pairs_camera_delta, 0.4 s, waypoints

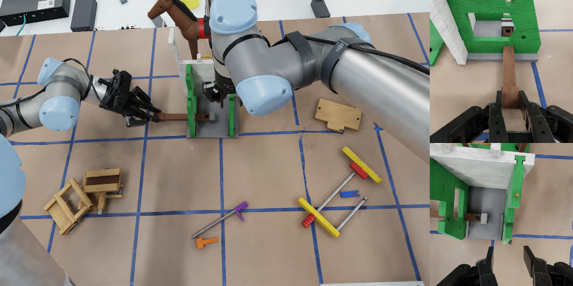R 43 -107 724, 4 32 95, 100 -10 -1, 45. L -184 -87 871, 74 29 61, -1 91 -42, 26. Camera 791, -5 -40 -91

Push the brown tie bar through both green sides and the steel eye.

R: position x=+0 y=+0 z=+0 rotation rx=+0.0 ry=-0.1 rz=+0.3 grip=+1 | L: position x=+9 y=+0 z=-1 rotation rx=-0.1 ry=-0.4 rz=-0.7 grip=-26
